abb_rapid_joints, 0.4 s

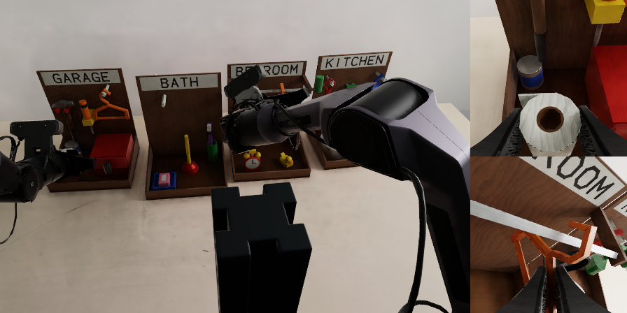R joints 30 127 -85 -86 61 78, 512 -156 159, 81 -47 -35, -16 -75 64, 6. L joints 1 116 -46 6 -35 -3, 477 321 70, 87 1 -50, 1 -100 0, 42. Camera -132 -8 579, 76 -5 -65, -7 -100 0
T_ROB_R: MoveAbsJ [29.9,126.7,-84.9,-86.4,60.5,78.3], vmax, fine, tool0;
T_ROB_R: g_MoveTo 6.2;
T_ROB_L: MoveAbsJ [1.4,115.6,-46.1,5.8,-35.3,-3.2], vmax, fine, tool0;
T_ROB_L: g_MoveTo 41.9;

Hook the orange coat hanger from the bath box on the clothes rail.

T_ROB_R: MoveAbsJ [29.7,127.2,-84.4,-86.7,60.0,78.9], vmax, fine, tool0;
T_ROB_R: g_MoveTo 0.0;
T_ROB_L: g_MoveTo 30.3;
